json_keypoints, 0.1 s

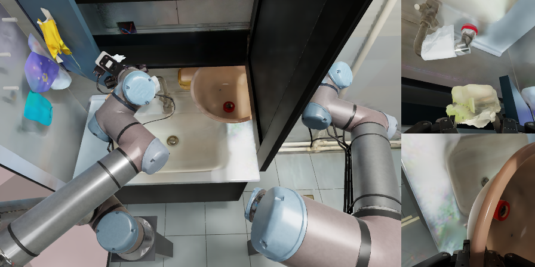R 458 -203 249, 34 50 -80, 25 77 59, 16. L 492 299 387, 72 40 -56, -48 88 1, 50. Camera -98 32 1008, 48 1 -88, -2 -100 -2
{"right": {"points": [417.4, -262.6, 344.4, 453.6, -216.3, 238.3, 462.6, -189.0, 259.2]}, "left": {"points": [405.7, 250.8, 454.7, 475.7, 329.6, 387.6, 509.3, 268.4, 387.0]}}

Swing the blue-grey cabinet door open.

{"right": {"points": [417.5, -262.5, 344.3, 455.6, -210.1, 242.7, 460.6, -194.8, 254.5]}, "left": {"points": [379.4, 269.0, 455.6, 464.2, 320.5, 386.4, 475.6, 292.6, 386.2]}}
